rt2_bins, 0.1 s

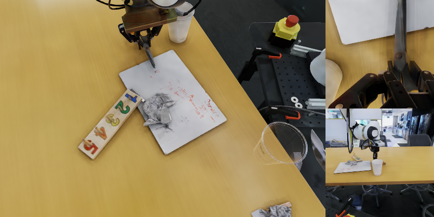R 606 -67 33, -1 0 -100, 94 34 -1, 30. Camera 520 427 544, 3 -45 -89, -100 -4 -1

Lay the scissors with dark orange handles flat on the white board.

0 117 142 130 128 128 134 255
